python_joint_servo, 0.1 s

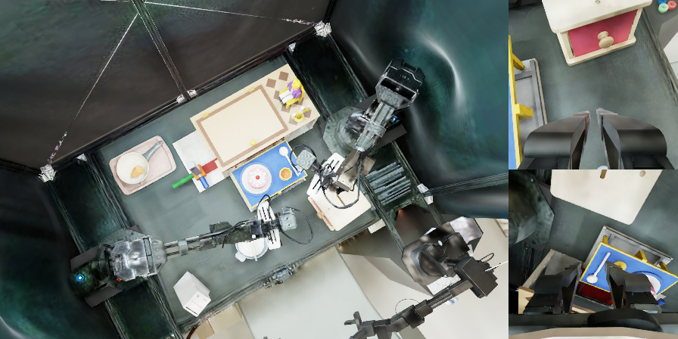R joints 30 -20 31 -15 87 97, -68 -251 200, 30 1 -95, -42 90 -12, 31. L joints -16 23 -1 5 30 -6, -146 -88 130, -13 -61 -78, -97 23 -2, 5. Camera -109 9 1459, 12 -7 -99, -48 -88 0
right.servo_j([0.530, -0.353, 0.534, -0.264, 1.525, 1.699])
right.gripper.move(0.031)
left.servo_j([-0.274, 0.396, -0.011, 0.093, 0.519, -0.107])
left.gripper.move(0.005)

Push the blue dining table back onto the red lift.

right.servo_j([0.556, -0.256, 0.488, -0.305, 1.550, 1.763])
right.gripper.move(0.030)
left.servo_j([-0.243, 0.337, 0.106, -0.027, 0.519, 0.030])
